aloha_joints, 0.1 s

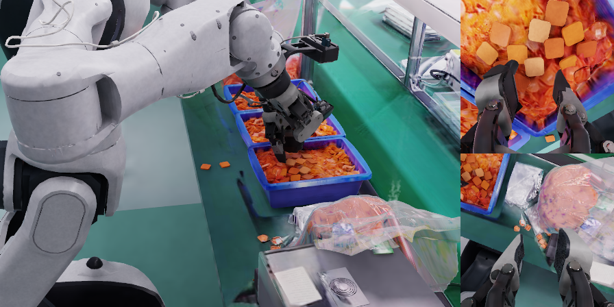R joints -15 3 27 -135 1 22 57, 380 -283 300, 54 21 -82, 36 -93 0, 36. L joints 25 -74 -11 -86 31 25 -68, 422 -23 90, 23 -20 -95, -66 -75 0, 35. Camera 107 -1176 787, 14 85 -51, 99 -16 0
[0.438, -1.297, -0.190, -1.494, 0.538, 0.432, -1.195, 0.29, -0.270, 0.044, 0.473, -2.348, 0.019, 0.382, 0.999, 0.30]

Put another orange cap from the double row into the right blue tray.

[0.428, -1.236, -0.176, -1.627, 0.529, 0.539, -1.225, 0.30, -0.270, 0.044, 0.473, -2.348, 0.019, 0.382, 0.999, 0.31]
